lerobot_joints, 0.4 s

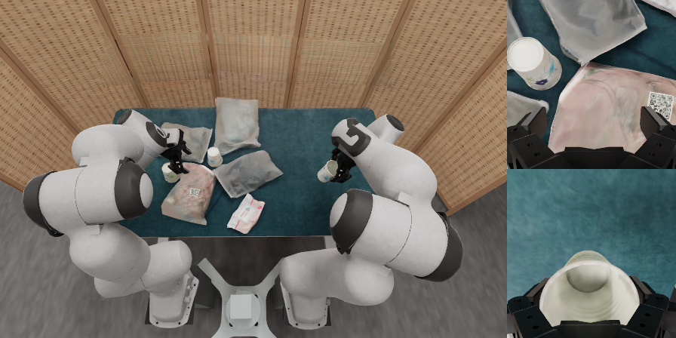R joints 8 -11 -31 -146 16 127 11, 395 -358 191, -1 34 -94, -100 -1 0, 67. L joints 17 0 -11 -143 -39 134 80, 451 226 149, 1 -45 -89, -100 -2 0, 85. Camera -119 -43 1141, 48 0 -88, 1 -100 1
{"right_j1.pos": 7.8, "right_j2.pos": -11.0, "right_j3.pos": -31.2, "right_j4.pos": -145.6, "right_j5.pos": 15.5, "right_j6.pos": 126.9, "right_j7.pos": 11.5, "right_grip.pos": 79, "left_j1.pos": 17.3, "left_j2.pos": 0.2, "left_j3.pos": -10.7, "left_j4.pos": -143.2, "left_j5.pos": -38.6, "left_j6.pos": 134.0, "left_j7.pos": 80.1, "left_grip.pos": 100}

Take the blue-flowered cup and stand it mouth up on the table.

{"right_j1.pos": 4.3, "right_j2.pos": -8.3, "right_j3.pos": -28.0, "right_j4.pos": -150.9, "right_j5.pos": 0.1, "right_j6.pos": 141.8, "right_j7.pos": 20.6, "right_grip.pos": 79, "left_j1.pos": 17.6, "left_j2.pos": 2.1, "left_j3.pos": -9.4, "left_j4.pos": -143.6, "left_j5.pos": -19.1, "left_j6.pos": 142.7, "left_j7.pos": 67.6, "left_grip.pos": 100}
